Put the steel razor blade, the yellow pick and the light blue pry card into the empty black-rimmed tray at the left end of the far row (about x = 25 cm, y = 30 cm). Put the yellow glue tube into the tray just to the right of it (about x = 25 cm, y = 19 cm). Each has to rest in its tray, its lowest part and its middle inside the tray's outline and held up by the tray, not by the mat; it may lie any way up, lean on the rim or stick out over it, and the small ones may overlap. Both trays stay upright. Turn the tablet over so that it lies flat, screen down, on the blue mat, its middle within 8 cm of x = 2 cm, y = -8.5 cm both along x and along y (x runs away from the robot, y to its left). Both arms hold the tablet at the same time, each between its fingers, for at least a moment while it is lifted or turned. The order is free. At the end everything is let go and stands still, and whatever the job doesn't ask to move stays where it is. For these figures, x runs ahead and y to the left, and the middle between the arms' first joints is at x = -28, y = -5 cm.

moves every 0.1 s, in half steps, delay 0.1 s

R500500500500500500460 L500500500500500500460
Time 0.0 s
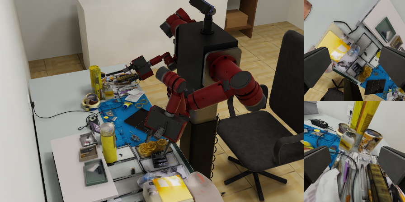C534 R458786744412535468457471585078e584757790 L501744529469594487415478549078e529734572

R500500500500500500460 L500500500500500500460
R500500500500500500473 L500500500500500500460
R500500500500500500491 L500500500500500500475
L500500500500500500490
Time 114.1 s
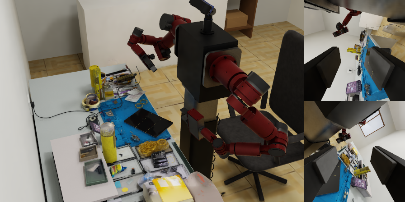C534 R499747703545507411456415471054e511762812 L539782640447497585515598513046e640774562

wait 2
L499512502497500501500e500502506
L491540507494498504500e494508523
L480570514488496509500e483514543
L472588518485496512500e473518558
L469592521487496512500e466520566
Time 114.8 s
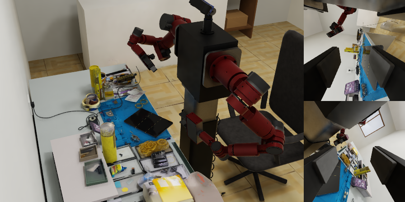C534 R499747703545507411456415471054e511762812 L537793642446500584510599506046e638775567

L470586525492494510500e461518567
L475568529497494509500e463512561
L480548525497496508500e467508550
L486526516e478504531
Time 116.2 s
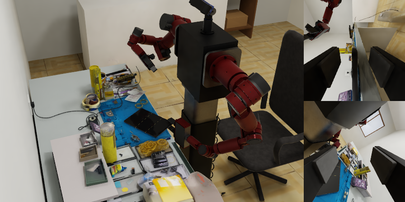C534 R499747703545507411456415471054e511762812 L523814660443501582501600500046e621780589

hold
hold
hold
L500500500499500502460
L500500500499500502460
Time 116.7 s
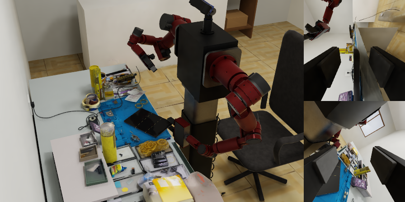C534 R499747703545507411456415471054e511762812 L522814660443500582500600500029e620780589

L500500500502500501471
L500500500502500501491
L498498499500500500493
L500498500500500500493
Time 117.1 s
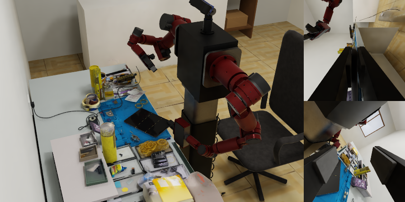C534 R499747703545507411456415471054e511762812 L522814660443500582501600500007e620780590

L502500501500500500493
hold
hold
hold
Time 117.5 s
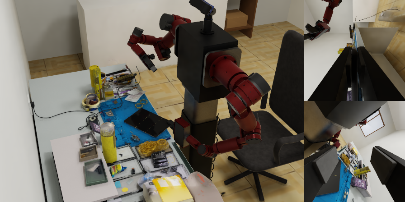C534 R499747703545507411456415471054e511762812 L522814660443500582500600500007e620780589

hold
L500490500
L500480500
L500460500
L500442500
L504430501
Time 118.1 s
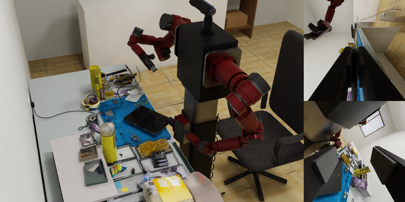C534 R499747703545507411456415471054e511762812 L522807660443500582501600500007e623780588

L504426501
L504430501488500515494
L502436501478500526494
L501446498477502524493
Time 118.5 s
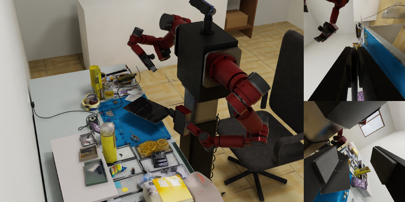C534 R499747703545507411456415471054e511762812 L522791660443501582494600494007e626780583

L499456496476502525493
L494468492477502528493
L491478490479502524493
L488480487476502525493
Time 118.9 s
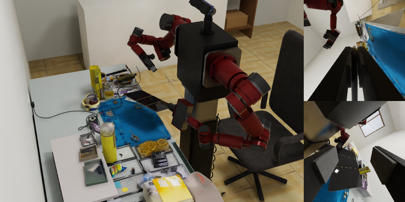C534 R499747703545507411456415471054e511762812 L521783659443505582474594476007e624782577

L485480484476502525493
L483484483478502526493
L481486482480504525493
L488492487486502514493e476506472
